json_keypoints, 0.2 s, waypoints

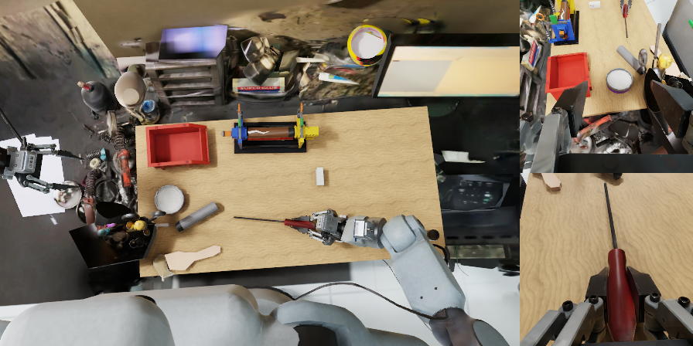R 206 -258 169, 19 81 -56, 97 -23 0, 20. L 341 231 407, -12 -81 -57, -99 14 0, 61. Camera 145 -157 1460, 16 -1 -99, -7 -100 0
{"right": {"points": [183.6, -355.4, 236.5, 186.8, -253.8, 169.6, 225.6, -263.0, 169.4]}, "left": {"points": [355.1, 328.2, 475.1, 301.2, 236.2, 406.8, 381.0, 224.8, 406.7]}}

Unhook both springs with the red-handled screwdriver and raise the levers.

{"right": {"points": [183.7, -355.1, 244.8, 196.6, -255.9, 177.8, 216.1, -260.5, 177.7]}, "left": {"points": [354.9, 328.2, 475.1, 301.5, 236.2, 406.7, 380.4, 224.9, 406.7]}}
